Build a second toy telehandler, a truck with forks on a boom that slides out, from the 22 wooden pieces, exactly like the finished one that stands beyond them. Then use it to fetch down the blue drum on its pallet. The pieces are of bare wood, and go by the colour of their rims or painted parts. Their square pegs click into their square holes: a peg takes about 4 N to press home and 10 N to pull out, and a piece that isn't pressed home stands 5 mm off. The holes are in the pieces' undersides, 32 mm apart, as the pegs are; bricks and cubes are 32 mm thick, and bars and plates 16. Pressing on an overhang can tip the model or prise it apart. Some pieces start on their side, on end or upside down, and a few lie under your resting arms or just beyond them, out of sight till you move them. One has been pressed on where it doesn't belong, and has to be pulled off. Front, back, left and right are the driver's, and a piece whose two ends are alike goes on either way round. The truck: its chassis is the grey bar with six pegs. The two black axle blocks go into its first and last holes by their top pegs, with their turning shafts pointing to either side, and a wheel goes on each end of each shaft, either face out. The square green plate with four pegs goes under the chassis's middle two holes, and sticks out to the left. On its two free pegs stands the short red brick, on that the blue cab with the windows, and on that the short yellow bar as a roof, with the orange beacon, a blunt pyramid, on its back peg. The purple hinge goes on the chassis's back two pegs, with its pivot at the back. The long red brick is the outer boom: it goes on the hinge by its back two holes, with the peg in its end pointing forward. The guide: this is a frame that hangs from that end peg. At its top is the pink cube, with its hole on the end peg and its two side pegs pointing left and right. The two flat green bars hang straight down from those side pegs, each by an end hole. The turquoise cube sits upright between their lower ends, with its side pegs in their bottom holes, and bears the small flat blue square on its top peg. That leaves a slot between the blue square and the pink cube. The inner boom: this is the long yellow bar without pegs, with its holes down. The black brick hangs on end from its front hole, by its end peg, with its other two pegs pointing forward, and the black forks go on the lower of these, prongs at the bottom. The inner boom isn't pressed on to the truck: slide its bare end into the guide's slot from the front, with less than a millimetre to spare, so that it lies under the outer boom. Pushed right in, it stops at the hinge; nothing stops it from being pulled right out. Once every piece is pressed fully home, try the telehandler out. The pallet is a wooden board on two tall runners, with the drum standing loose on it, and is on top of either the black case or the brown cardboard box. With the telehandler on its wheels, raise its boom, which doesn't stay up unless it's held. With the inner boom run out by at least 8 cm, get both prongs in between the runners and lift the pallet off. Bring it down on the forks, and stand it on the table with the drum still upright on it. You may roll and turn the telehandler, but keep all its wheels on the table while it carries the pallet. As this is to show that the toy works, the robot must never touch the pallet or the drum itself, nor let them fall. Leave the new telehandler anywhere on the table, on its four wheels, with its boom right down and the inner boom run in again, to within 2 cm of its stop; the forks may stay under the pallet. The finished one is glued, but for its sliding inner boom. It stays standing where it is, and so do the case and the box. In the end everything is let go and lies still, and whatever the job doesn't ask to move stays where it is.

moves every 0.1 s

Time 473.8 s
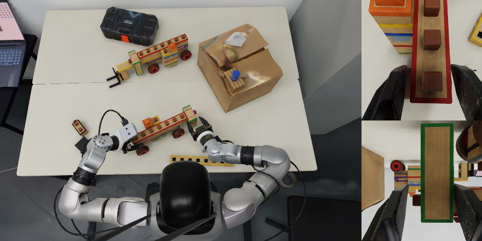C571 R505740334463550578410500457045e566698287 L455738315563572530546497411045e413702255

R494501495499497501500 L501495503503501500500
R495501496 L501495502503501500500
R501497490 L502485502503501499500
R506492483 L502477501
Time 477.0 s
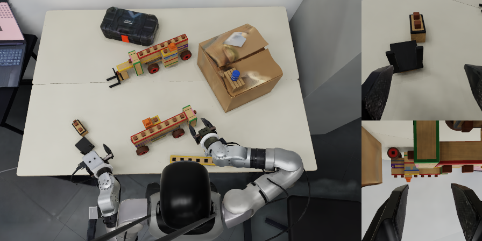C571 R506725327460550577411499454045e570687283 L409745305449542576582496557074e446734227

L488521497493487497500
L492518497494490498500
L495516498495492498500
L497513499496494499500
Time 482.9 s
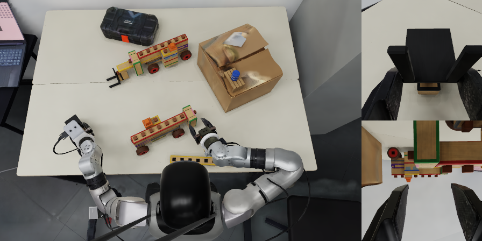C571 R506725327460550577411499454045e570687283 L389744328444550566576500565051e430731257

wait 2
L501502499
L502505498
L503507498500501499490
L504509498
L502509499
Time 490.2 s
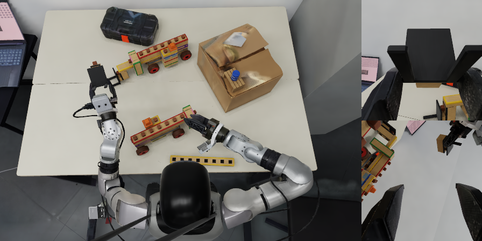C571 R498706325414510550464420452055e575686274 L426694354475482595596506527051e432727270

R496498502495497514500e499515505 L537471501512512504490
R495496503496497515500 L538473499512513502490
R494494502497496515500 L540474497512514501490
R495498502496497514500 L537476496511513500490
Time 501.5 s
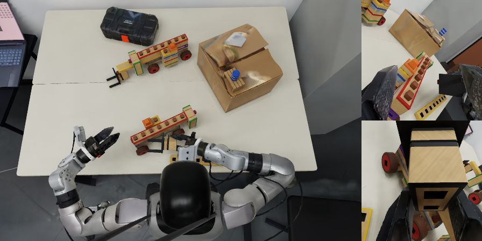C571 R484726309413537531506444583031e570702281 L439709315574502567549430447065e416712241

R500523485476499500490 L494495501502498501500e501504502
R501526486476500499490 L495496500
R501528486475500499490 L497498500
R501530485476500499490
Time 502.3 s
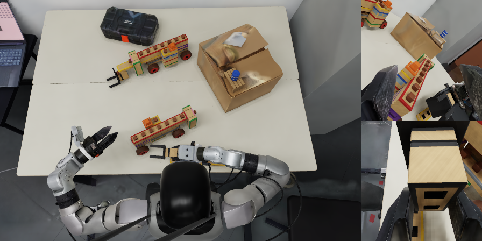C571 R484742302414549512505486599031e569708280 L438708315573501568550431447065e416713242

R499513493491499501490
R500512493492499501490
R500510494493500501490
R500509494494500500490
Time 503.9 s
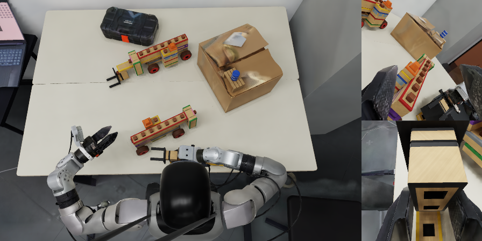C571 R484749299414550505505499600031e567711280 L438708315573501568550432447065e416713242

hold
hold
R501504500
R501507500
R501507502
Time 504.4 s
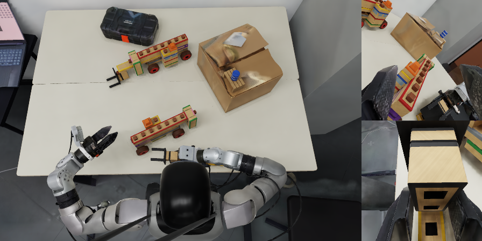C571 R484750299414550504505501600031e567712279 L438708315573501568550432447065e416713242

R500506502
R500505502
R500505501
R501505501
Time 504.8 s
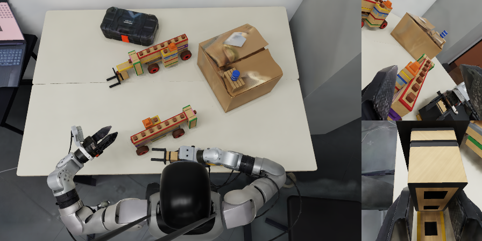C571 R484752299414550504505501600031e567713279 L438708315573501568550432447065e416713242

R500506501
R500507501
R500505501
R501503501
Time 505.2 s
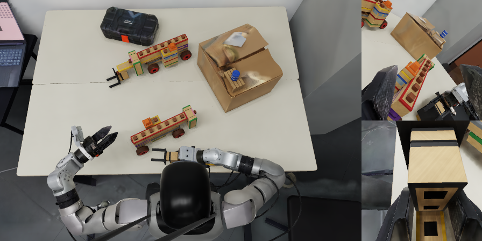C571 R484753299413550504505501600031e567713279 L438708315573501568550432447065e416713242

hold
hold
hold
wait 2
R503509500500501498490
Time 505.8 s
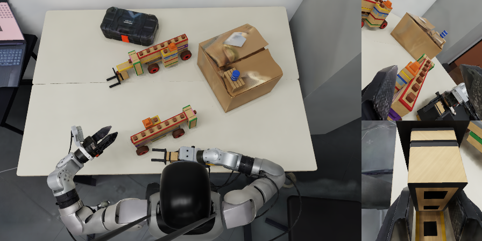C571 R485753299414550504505500600031e567713279 L438708315573501568550432447065e416713242

R506517499499501496490
R505514499499501496490
R508517499498501494490
R510519498497501492490
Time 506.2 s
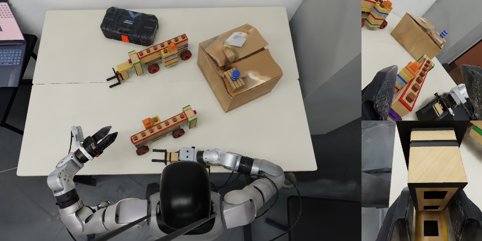C571 R485755299414551504505500600031e567714278 L438708315573501568550432447065e416713242

R510518498498501493490
R509517498498502493490
R509516498498502493490
R509516499498502493490
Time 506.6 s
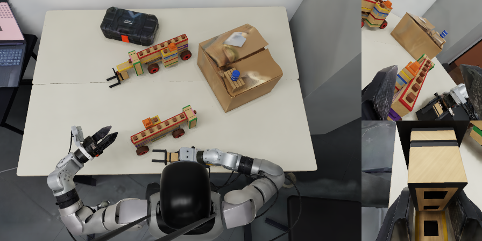C571 R485755299414551504504499600031e567714279 L438708315573501568550432447065e416713242

R509516499499502493490
R509516499499502493490
R509516499499502493490
R509516499497502494490
R509516499495502494490
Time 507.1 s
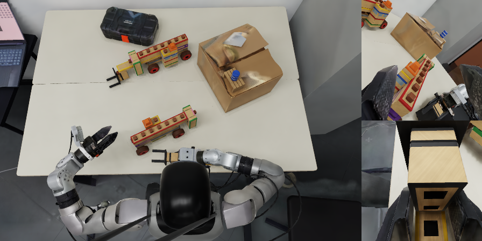C571 R485755299414551504504499600031e566714279 L438708315573501568550432447065e416713242

R509516499495502494490
R509516498495502493490
R509516498497502494490
R509516498498502495490
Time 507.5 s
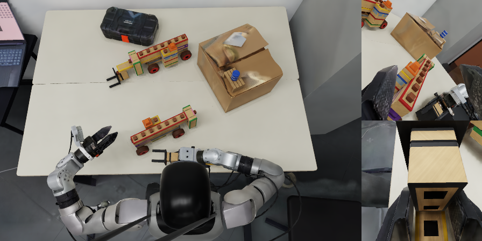C571 R485755299414550504504500600031e566714279 L438708315573501568550432447065e416713242

R509516498497503495490
R509516498497502494490
R509516498497502492490
R509516498497502491490
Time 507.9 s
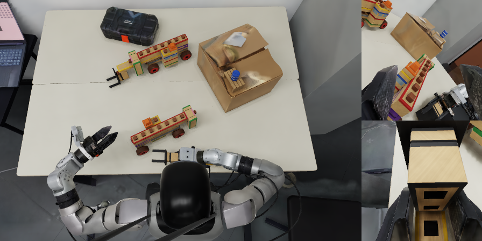C571 R485755299414550504504499600031e566714279 L438708315573501568550432447065e416713242

R509516498497502491490
R510517498497503492490
R510517499497503493490
R510517499497503494490
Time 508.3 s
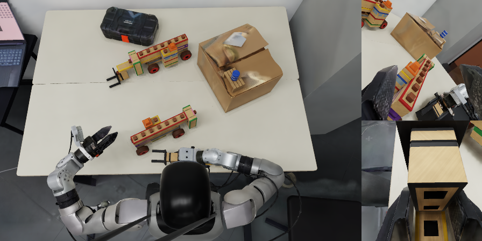C571 R485755299414551504504498600031e566714279 L438708315573501568550432447065e416713242

R504507499498502499490
R498497500499501503490
R498498500
hold
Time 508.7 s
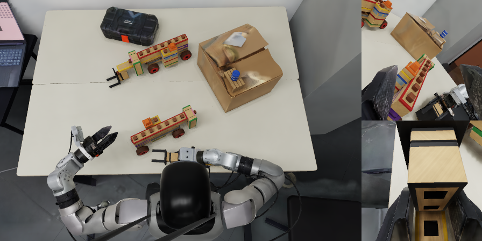C571 R485755299414550504505499600031e566714278 L438708315573501568550432447065e416713242

hold
hold
R500500500500500500516
R500500500500500500516
R500500500500500500514
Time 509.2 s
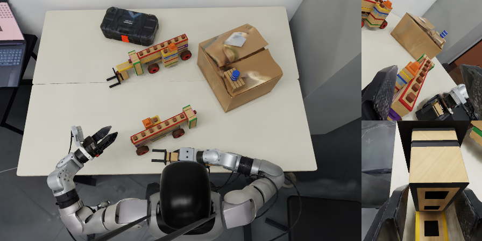C571 R484755299414550504505499600045e566714278 L438708315573501568550432447065e416713242

hold
hold
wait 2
R509496500 L515499497502505505500
R517492499 L529498493505510511500
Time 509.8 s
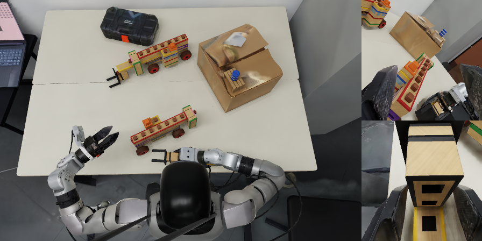C571 R486755299414551505505499600046e567714278 L439708315574502567550432446065e416713242

R527486498500499502500 L538500491506514515500
R531482497499499505500 L537504491506514516500
R522485497499499505500 L526504494504510511500
R522486498500499507500 L522505495504509510500
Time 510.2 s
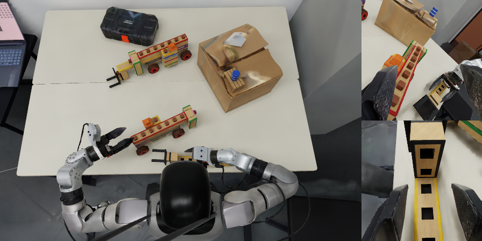C571 R497751299413549505505500600046e574706272 L452708312583510554550445433065e416712244

R528487499500500507500 L522506495504509510500
R537489501500501506500 L524507494504510511500
R536489502501500505500 L524508494504510511500
R538492503502500504500 L525509494504510511500
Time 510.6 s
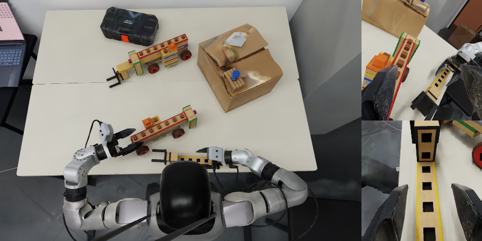C571 R510749298411544504505500600046e578700266 L460709310588518544547455424065e416711246

R538494503502501502500 L524510494504510511500
R540496503501501498500 L524511494504510511490
R541496504500500494500 L524513495504510511490
R541497504500500493500 L524514495504510511494
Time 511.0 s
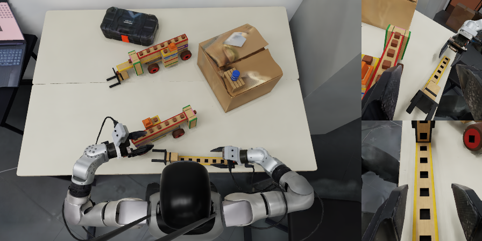C571 R523748299412548504504499600046e579695263 L469712308590527534542465416057e415710250

R526498503500501495500 L527518493505511513500
R513499502 L531521492505513514500
R504499501 L523517494504509510500
R503500501 L523520495503509510500
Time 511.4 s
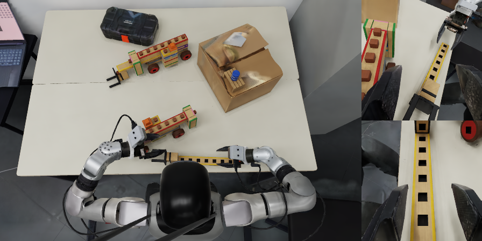C571 R527747299414550504504498600046e579693262 L479717305590537524534476409056e415709256

R503500502 L526523495504510512500
R503500501 L525520495504509510500
R503500501 L524525493502508510500
R502500501 L526528493502509511500
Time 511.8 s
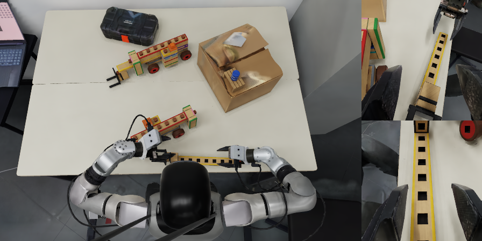C571 R528747299414550505505498600046e579693262 L488723304587546516525484405056e418711264

L527527494503510511500
L527531494503509512500
L527533494503508512500
L529534493504509512500
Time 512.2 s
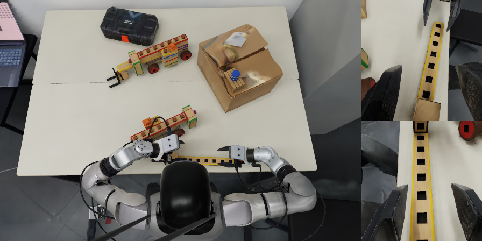C571 R528747299414550505505499600046e579693262 L499732301583556507514491401056e424714274

L517524496503506508500
L517524498503505508500
L520527499503506508500
L525529499504507509500
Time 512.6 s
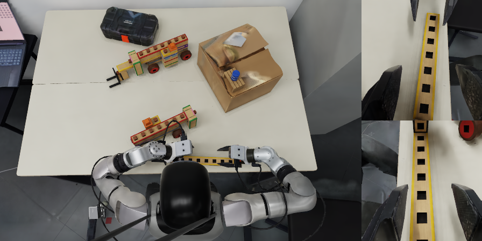C571 R528747299414551505505499600046e579693262 L507740299578562501506495400056e431717280

L516524500503505508500
L513521500503504507500
L512519500503503505500
L513517500503503504500
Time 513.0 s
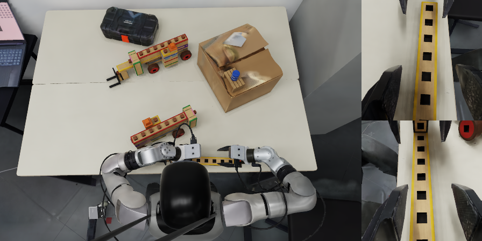C571 R528747299414551505505499600046e579693262 L512748298574568498501496400056e436719284

L511513501503502503500
L509510502503502503500
L508508502503502502500
L507506502503502502500
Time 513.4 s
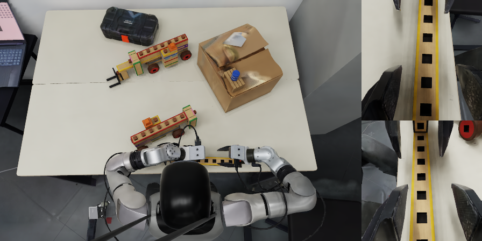C571 R528747299414551505505499600046e579693262 L514752297571570498499497400056e439720285

L508505501503502501500
L508505502503502501500
L507505502503502501500
L506503502503502501500
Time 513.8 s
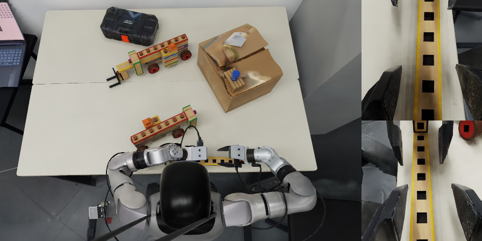C571 R528747299414551505505499600046e579693262 L516754298570572498498498400056e441721285

L504500501
L503499502
L503498501
L503498502
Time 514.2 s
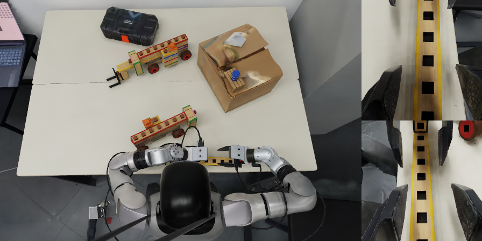C571 R528747299414551505505499600046e579693262 L516755298569572498498499400056e442721286

L503498502
L502498501
hold
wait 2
L507505498
